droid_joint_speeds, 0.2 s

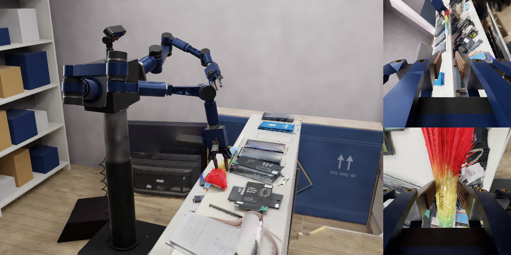R joints 3 57 -51 -80 -74 -57, 674 -343 340, 20 0 -98, -98 -2 -20, 35. L joints 11 -22 -121 10 -36 -47, 466 306 526, 49 -73 -48, -71 0 -71, 26. Camera 1024 -1677 1022, -32 88 -34, 94 34 0

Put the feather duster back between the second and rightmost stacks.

[0.00, 0.43, 0.78, 0.19, -0.29, -0.38, 0.69, 0.00, 0.00, 0.00, 0.00, 0.00, 0.00, 0.66]
